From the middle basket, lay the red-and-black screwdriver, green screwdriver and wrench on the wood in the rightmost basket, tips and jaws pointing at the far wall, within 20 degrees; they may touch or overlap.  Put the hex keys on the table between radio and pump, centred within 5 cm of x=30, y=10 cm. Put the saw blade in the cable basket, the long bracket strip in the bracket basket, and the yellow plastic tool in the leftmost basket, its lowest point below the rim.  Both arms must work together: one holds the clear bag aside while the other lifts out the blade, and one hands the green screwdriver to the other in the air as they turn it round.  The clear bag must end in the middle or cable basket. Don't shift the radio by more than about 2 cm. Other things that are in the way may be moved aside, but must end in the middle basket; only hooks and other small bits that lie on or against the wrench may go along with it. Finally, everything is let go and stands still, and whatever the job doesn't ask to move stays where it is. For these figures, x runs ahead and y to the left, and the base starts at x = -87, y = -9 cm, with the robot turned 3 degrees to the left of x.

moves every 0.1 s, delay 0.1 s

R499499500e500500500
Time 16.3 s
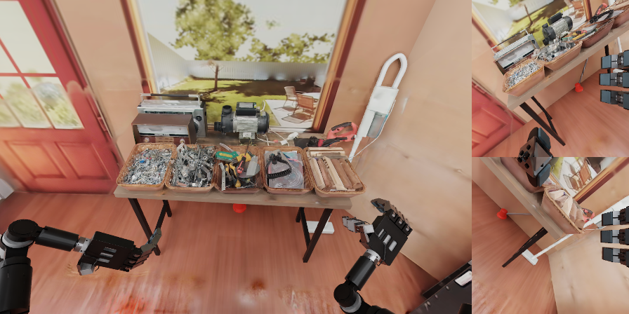C541 R619685376480575563402490480114e614646267 L396695360471532590596505529114e381646270 E500541

R495496501502498500500e500500499
R490490504504496500500e500500500
R485483506506495500500e500500500
R480477507508494500500e500500500
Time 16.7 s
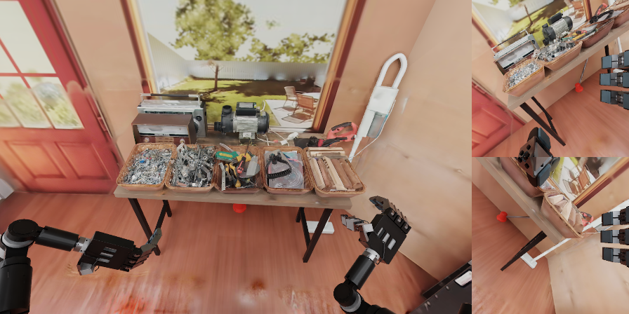C541 R616682377477572565403491477114e614646267 L396695360471532590596505529114e381646270 E500541

R476473507509492500500e500500500
R472467508511490500500e501500500
R468462507512489500500e500500501
R464458505514488500500e500500501
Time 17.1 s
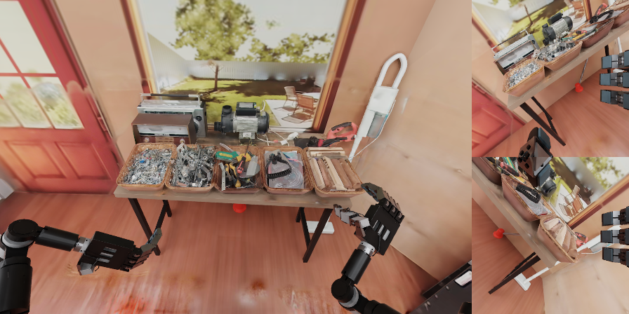C541 R606669381468561572407494464114e614646268 L396695360471532590596505529114e381646270 E500541

R460453502516486500500e500500502
R456450498516485499500e501500501
R454448493517484498500e501500501
R452446487518483498500e500500502
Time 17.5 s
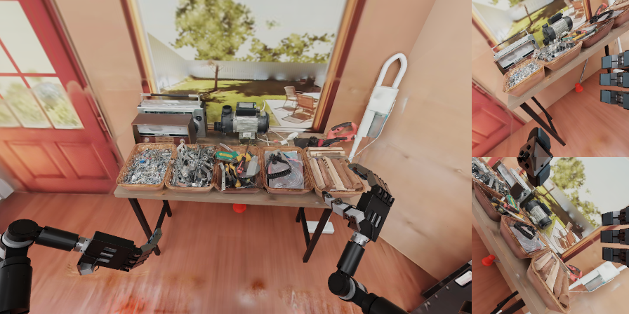C541 R588647382452543576417505444114e614646269 L396695360471532590596505529114e381646270 E500541

R450445481519481498500e501500502
R449446475519480497500e501499502
R449449469519481495500e500500502
R449453463520480494500e500499503
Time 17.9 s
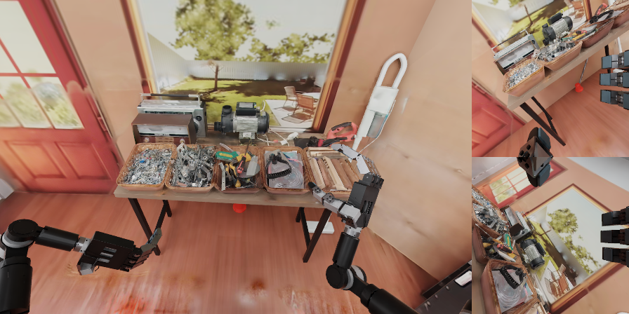C541 R567623373432524569436526428114e615646270 L396695360471532590596505529114e381646270 E500541

R449456456520479493500e500499504
R451463452519479492500e501499503
R452470447519478490500e500499504
R454478445519479488500e500499504
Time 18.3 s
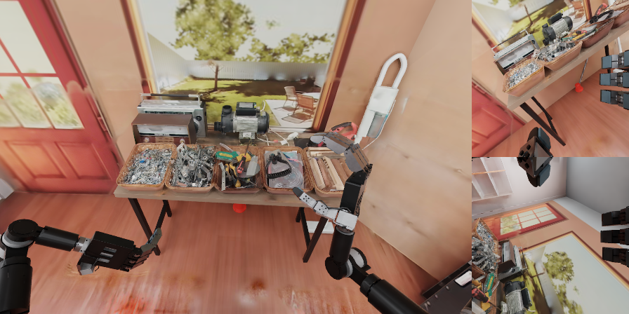C541 R546605354414513549465554423114e615645272 L396695360471532590596505529114e381646270 E500541

R457487443519480487500e500499504
R460496443518481485500e500499504
R464505445517482483500e501499503
R468514449516483482500e501499504
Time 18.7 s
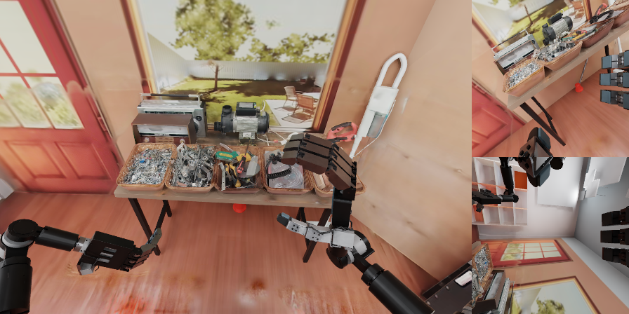C541 R528599330406521526500577436114e615645274 L396695360471532590596505529114e381646270 E500541

R472521455515484480500e501499504
R476528459514486479500e501499504
R481534466513489478500e501499503
R486538474511491477500e501499503
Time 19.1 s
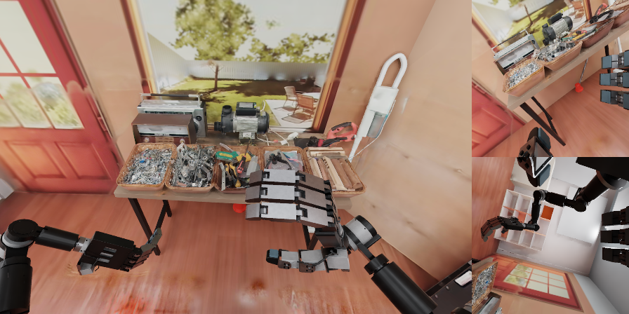C541 R517608311411545511537583458114e616644276 L396695360471532590596505529114e381646270 E500541

R490542482511493476500e501499503
R494544489510495476500e500499504
R498544495509497476500e501499504
R503542502508499476500e501499504
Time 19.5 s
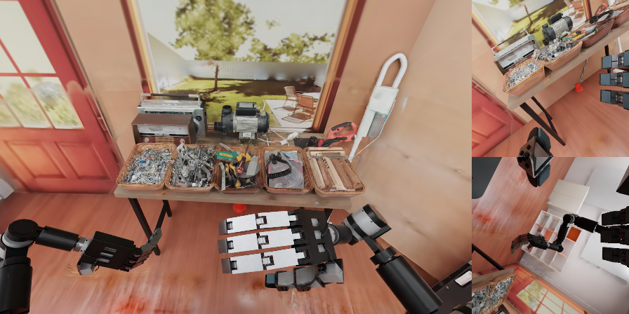C541 R513625304431571511568569476114e616644277 L396695360471532590596505529114e381646270 E500541

R507541509507501477500e501499503
R509538513506504478500e501499502
R512535517505505479500e501499502
R515531521505506480500e501499503
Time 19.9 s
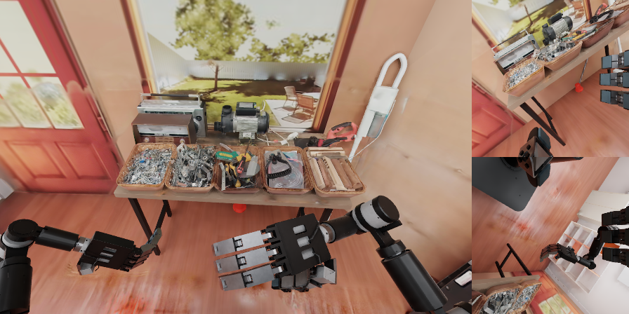C541 R516641307459589520587545479114e617643279 L396695360471532590596505529114e381646270 E500541

R517528523504508482500e501499502
R517525524504509483500e501499501
R518521524503509484500e501499502
R519517522503509486500e501499501
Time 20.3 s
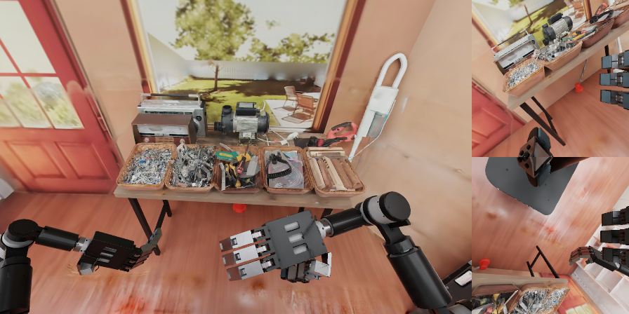C541 R523652317486595528593522471114e617643280 L396695360471532590596505529114e381646270 E500541

R518513522502509488500e501500501
R518511521502509490500e500500501
R516508518502508491500e500500500
R514507515501507492500e500500501
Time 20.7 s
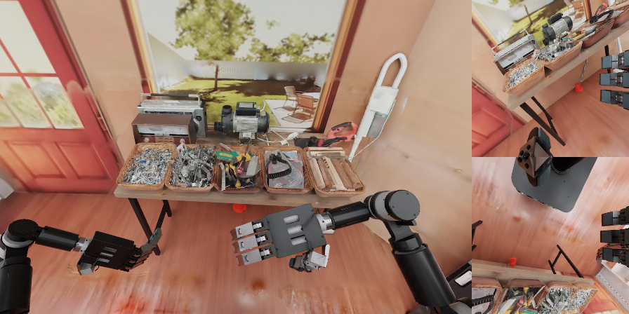C541 R531657327506594532591508459114e617642281 L396695360471532590596505529114e381646270 E500541

R513506513501507494500e501500500
R511504511501506495500e501500500
R507503508501504497500e500500501
R504502504e500500500
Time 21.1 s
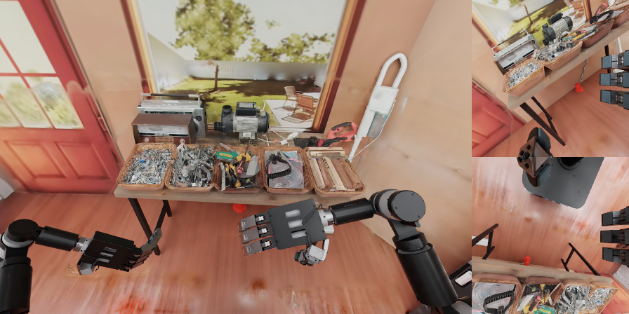C541 R535658332517593533587502451114e618642282 L396695360471532590596505529114e381646270 E500541

R502502500e499500500
R501502499
R500502499
hold
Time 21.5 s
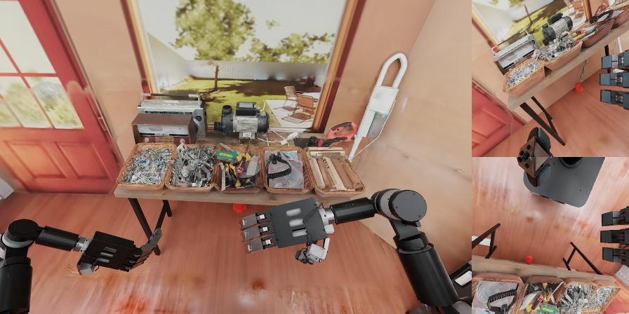C541 R536658333517593533587501450114e618642282 L396695360471532590596505529114e381646270 E500541

R500502499
R501502499
hold
L501500501e500500500
L502500504501500500500e500500500
L503499507502499501500e500500499
L505498510503498501500e500500498
L507497513504498501500e499500498
L509496515504497502500e499500498
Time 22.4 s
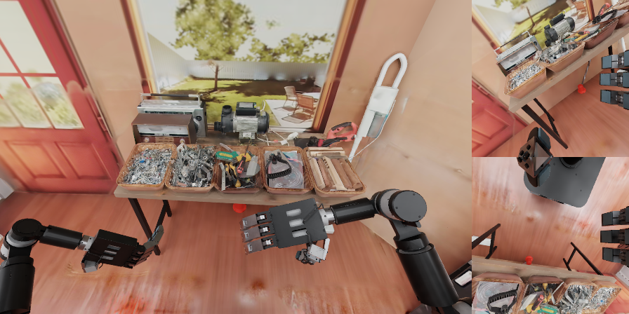C541 R536658333518593533587501450114e618642282 L397694364469529591595505531114e381646270 E500541

L512494518505496502500e499500498
L515492520507496501500e498500497
L517491520507496500500e498500497
L520489520507495499500e498499498
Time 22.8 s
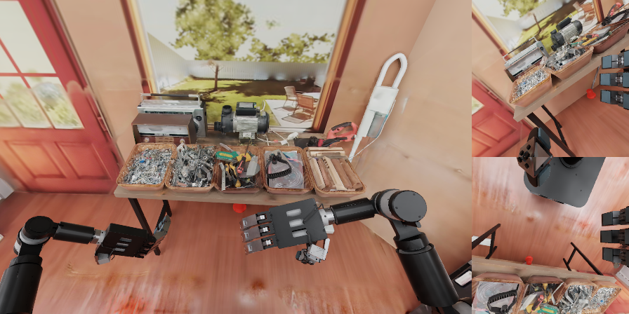C541 R536659333518593533587501450114e618642282 L403691371463520591593504537114e380645269 E500541

L523486520508495498500e497499497
L525484519508495497500e497499497
L528482517508494495500e496499497
L530480515508493494500e496499496
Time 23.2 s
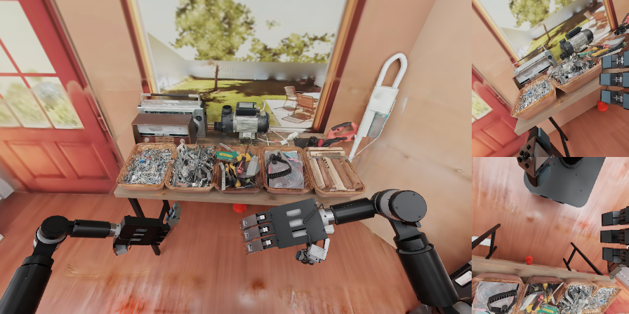C541 R536659333518593533587501450114e618642282 L413685380457512589590496544114e379645267 E500541

L533478512508493493500e496499496
L533477508507493491500e495499496
L534475504506493489500e495498496
L533475500505493488500e495498496
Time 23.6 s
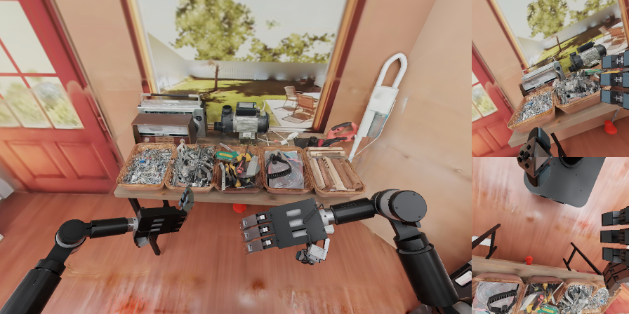C541 R536659333518593533587501450114e618642282 L427675384448508585583480552114e377644266 E500541

L532476495504493487500e494498496
L531477491503493486500e493498495
L530477488502492484500e493498496
L526479485500492484500e493497496
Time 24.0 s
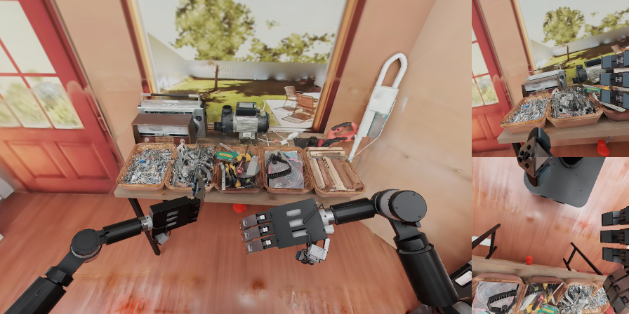C541 R536659333518593533587501450114e618642282 L441665382441515580570461559114e375644264 E500541

L524482481498492483500e492497496
L520484479497492483500e492497496
L518487476496493483500e492497496
L514489474495492482500e491497496
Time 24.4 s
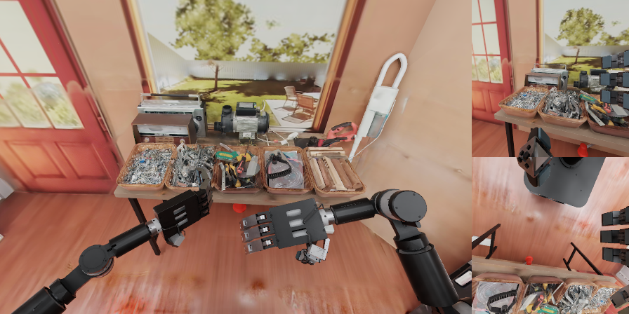C541 R536659333518593533587501450114e618642282 L451657373439534571550447568114e371642262 E500541

L511493472493492482500e492497496
L507495472492492484500e493497496
L505500471490492483500e492497497
L503502471490492485500e492496498
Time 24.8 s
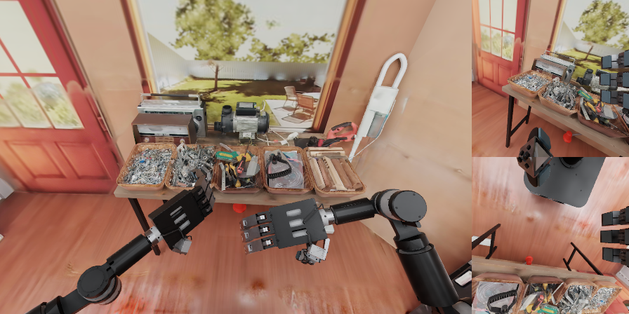C541 R536659333518593533587501450114e618642282 L455654362443557559527445579114e368641261 E500541

L499502472490492487500e492496498
L498505472489493487500e492496498
L496507472489493488500e492496499
L494508473490492490500e493497499
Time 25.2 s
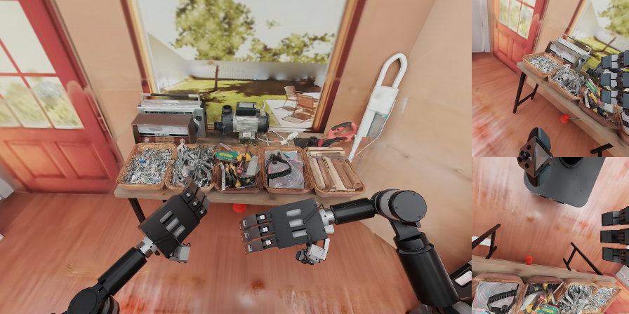C541 R536659333518593533587501450114e618642282 L455655350451576542507455589114e365639260 E500541

L494508474490493491500e494497500
L493508476490494492500e494497500
L493508477490494493500e495497500
L493508479491494494500e496498500
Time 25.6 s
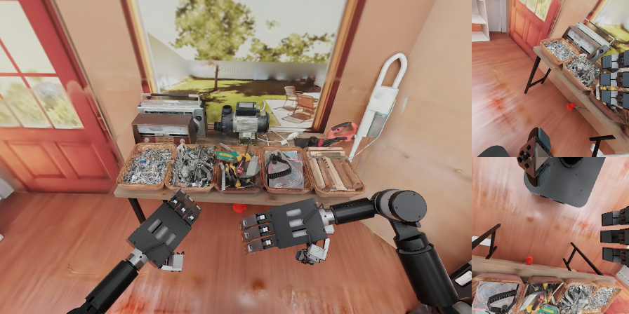C541 R536659333518593533587501450114e618642282 L453659339458587525492469595114e362638260 E500541

L493507483493495496500e496498500
L494506485494496497500e497498500
L495505488495497497500e497499500
L496504491497498498500e497499500
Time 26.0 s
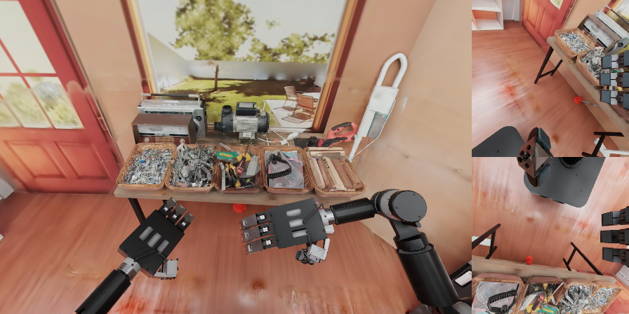C541 R536659333518593533587501450114e618642282 L450662331463592513484480597114e360637260 E500541

L498502495e499500500
Le500500500
hold
hold
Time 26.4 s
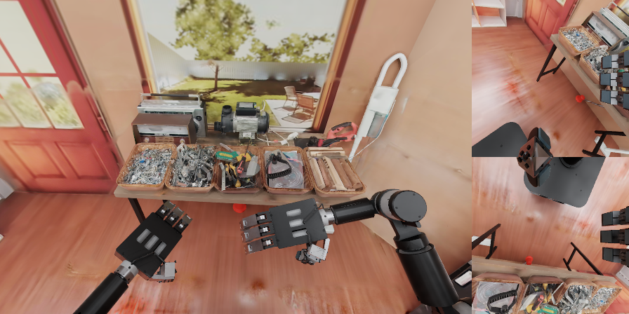C541 R536659333518593533587501450114e618642282 L449662330464593511483482597114e360637260 E500541

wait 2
B505500500
B510500500
B515500500
B518499500
B519499499
B519499499
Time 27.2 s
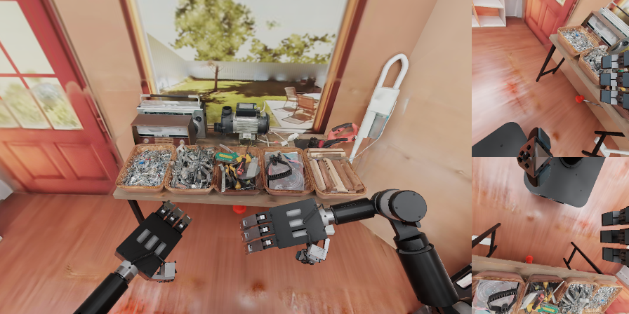C541 R536661328518593533587501450114e618645276 L449665324464593511483482597114e360639254 E500541

B519499499
B519499499
B519498499
B519498499
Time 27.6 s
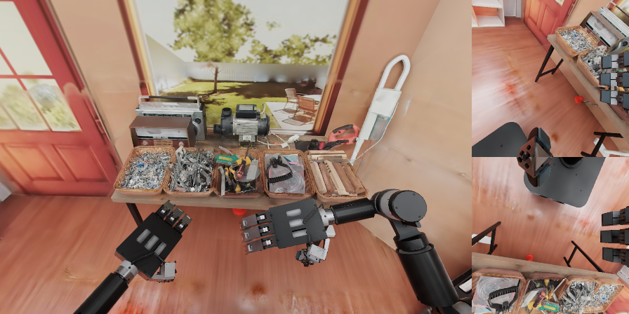C540 R537655332518593533587501451114e618638281 L449658328464593511482482597114e360633258 E500541

B519498499
B519498499
B519499499
B520499499
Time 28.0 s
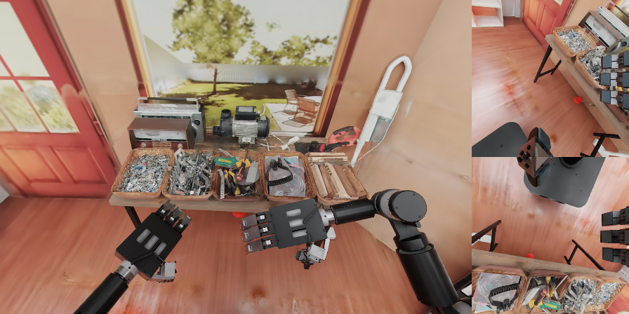C541 R533656335518593533587501450114e614640283 L446660332464593511483482597114e356634262 E500541

B520499499
B520498499
B519498498
B519498498
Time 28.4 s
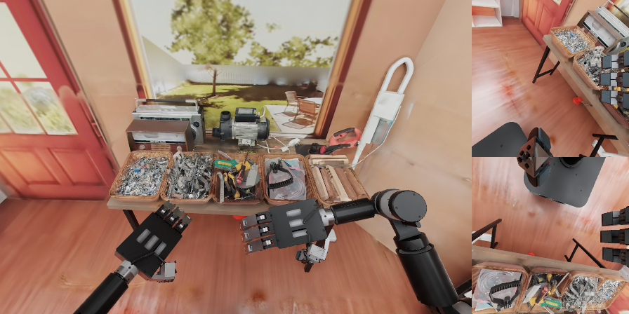C541 R538660334518593533586501449114e619643282 L451664332464593511484482597114e361638263 E500541

B519498498
B519498499
B520498499
B520499499
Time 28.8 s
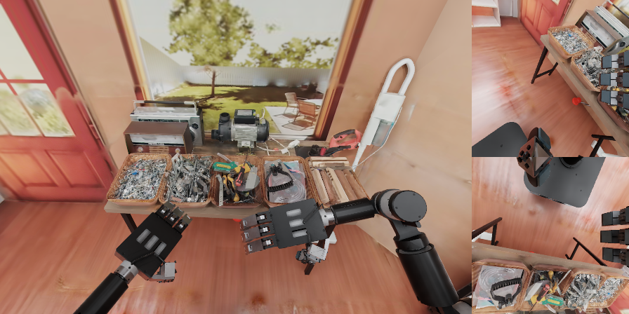C541 R538659332518593533586501450114e619643280 L451663329464593511483482597114e361637260 E500541

B520499499
B519499499
B519498498
B519498498
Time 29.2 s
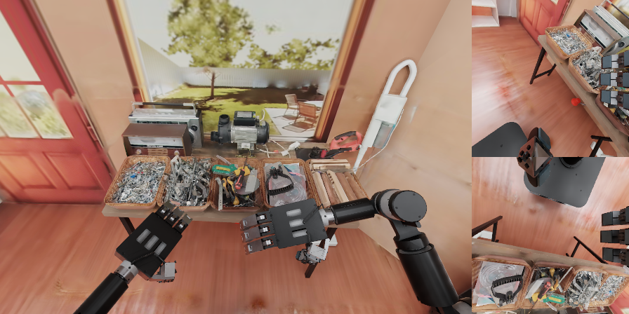C540 R535657333518593533586501449114e616641280 L448661331464593511484482597114e357635262 E500541

B519498499
B519498499
B519499499
B519499499
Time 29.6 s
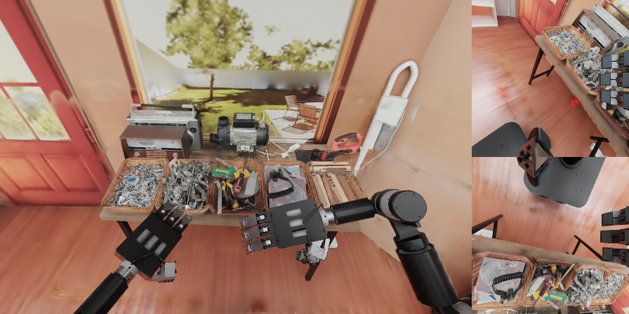C541 R536660334518593533587501451114e618644283 L449664330464593511482482597114e359639260 E500541

B520499499
B520498498
B520498498
B519498498
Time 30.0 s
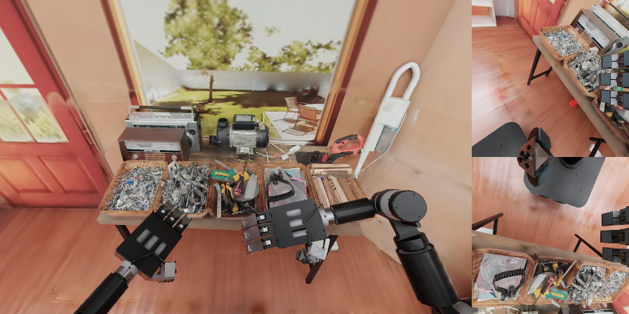C541 R536660332517593533587501451114e618644282 L449664328464593510482482597114e360638257 E500541

B519498499
B519499499
B519499499
B519499499
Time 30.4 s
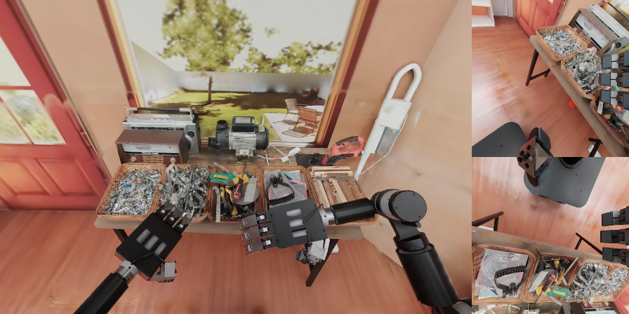C541 R535659335518593533586501450114e616642283 L448663332464593511483482597114e358637262 E500541

B519498499
B519498499
B520498499
B520498499
